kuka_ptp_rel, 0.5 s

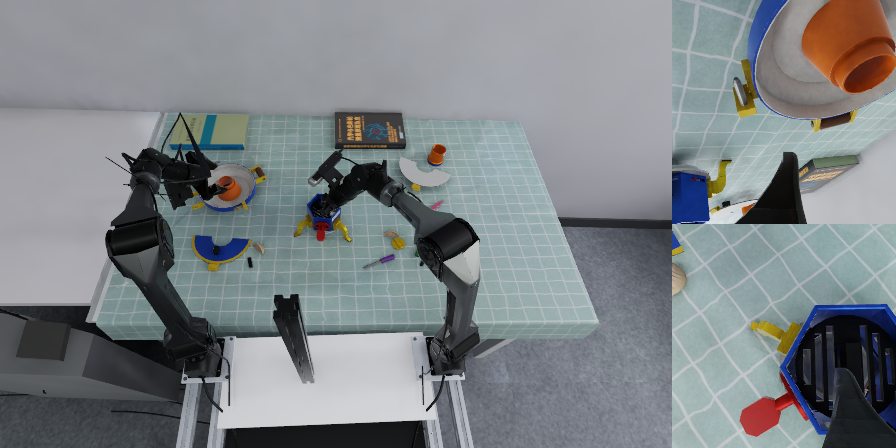R joints 31 112 -87 18 44 -32, 386 -2 145, 30 42 -86, 81 -59 0, 27. L joints 15 107 -84 -41 56 -75, 454 318 156, 46 -42 -78, 87 42 28, 73. Camera -194 -8 968, 52 -2 -85, -1 -100 2

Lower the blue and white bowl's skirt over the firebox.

R: GRIP(27.4)
L: PTP_REL {A1 3.28, A2 4.88, A3 -3.01, A4 -4.73, A5 1.13, A6 -6.93}
L: GRIP(72.0)
